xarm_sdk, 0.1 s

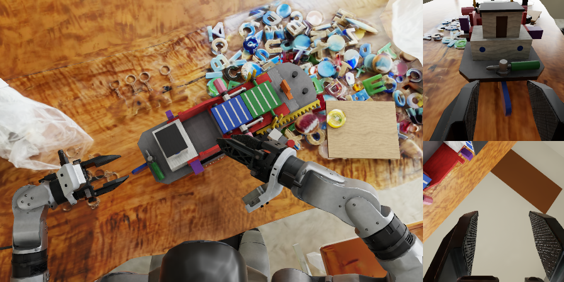R 260 -28 238, 48 81 -35, -33 53 78, 44. L 226 187 106, 44 -87 -21, -89 -45 -2, 40. Camera 117 -2 846, 23 1 -97, 4 -100 0
right.set_servo_cartesian([260.2, -27.9, 238.0, 114.0, 31.1, 162.3])
right.set_gripper_position(457)
left.set_servo_cartesian([225.7, 186.9, 105.6, -175.1, -78.0, -68.3])
left.set_gripper_position(416)

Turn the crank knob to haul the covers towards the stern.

right.set_servo_cartesian([259.7, -30.7, 237.9, 114.7, 28.4, 160.6])
right.set_gripper_position(452)
left.set_servo_cartesian([225.7, 186.7, 105.6, -174.9, -78.1, -68.5])
